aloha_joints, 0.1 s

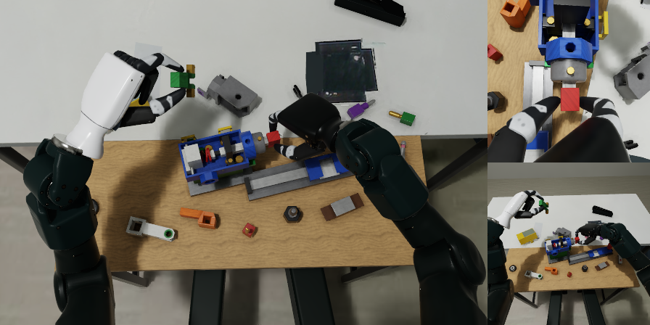R joints -52 -22 28 7 -40 15 50, 500 -12 118, -7 50 -86, 96 27 8, 16, tips 7 76 187, 23 116 185, 7 87 132, -14 98 127, -34 112 121. L joints -46 18 13 -13 27 5 -41, 506 132 348, 27 -95 -18, 81 13 57, 22, tips 11 104 181, 1 135 195, 15 94 146, 37 102 140, 57 114 131. Camera 180 39 1017, 29 0 -96, 1 -100 0
[-0.805, 0.317, 0.223, -0.230, 0.468, 0.084, -0.714, 0.22, 0.011, 0.104, 0.181, 0.001, 0.135, 0.195, 0.015, 0.094, 0.146, 0.037, 0.102, 0.140, 0.057, 0.114, 0.131, -0.915, -0.385, 0.495, 0.123, -0.690, 0.261, 0.868, 0.17, 0.007, 0.076, 0.187, 0.023, 0.116, 0.185, 0.007, 0.087, 0.132, -0.014, 0.098, 0.127, -0.034, 0.112, 0.121]

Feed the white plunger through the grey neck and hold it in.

[-0.816, 0.262, 0.175, -0.390, 0.583, 0.346, -0.807, 0.00, 0.011, 0.103, 0.181, 0.001, 0.134, 0.195, 0.015, 0.094, 0.146, 0.037, 0.102, 0.140, 0.057, 0.114, 0.131, -0.915, -0.385, 0.495, 0.123, -0.690, 0.261, 0.868, 0.00, 0.007, 0.076, 0.187, 0.023, 0.116, 0.184, 0.007, 0.087, 0.132, -0.014, 0.098, 0.127, -0.034, 0.112, 0.121]
